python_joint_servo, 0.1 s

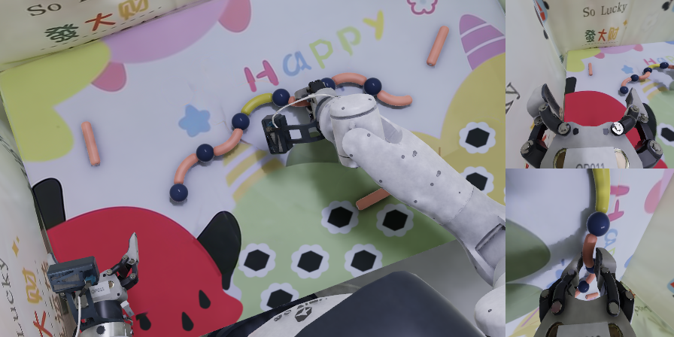R joints -73 -59 58 -101 -96 -50 63, 491 -193 37, 55 5 -84, 84 -4 54, 20. L joints 136 -76 -92 -135 78 0 -14, 358 251 184, 96 -13 -25, -13 -99 0, 126. Camera 136 64 1282, 21 -8 -97, -37 -93 0
right.servo_j([-1.274, -1.038, 1.017, -1.761, -1.671, -0.875, 1.092])
right.gripper.move(0.020)
left.servo_j([2.379, -1.332, -1.598, -2.354, 1.356, 0.000, -0.242])
left.gripper.move(0.126)

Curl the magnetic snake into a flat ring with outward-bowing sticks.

right.servo_j([-1.164, -1.067, 1.040, -1.669, -1.422, -0.922, 1.312])
right.gripper.move(0.006)
